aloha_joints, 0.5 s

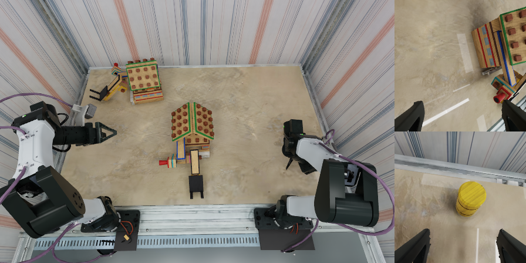R joints -6 78 33 -36 49 71, 192 -455 60, 1 -76 -65, -99 -10 11, 58. L joints 28 78 62 -72 48 32, 258 303 183, 38 -63 -67, -21 -77 61, 69. Camera -113 -6 845, 49 0 -87, -2 -100 -1
[0.494, 1.369, 1.089, -1.254, 0.843, 0.554, 0.76, -0.104, 1.367, 0.571, -0.625, 0.856, 1.239, 0.64]

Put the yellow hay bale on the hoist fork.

[0.494, 1.369, 1.089, -1.254, 0.843, 0.553, 0.77, -0.070, 1.337, 0.515, -0.559, 1.038, 1.358, 0.63]
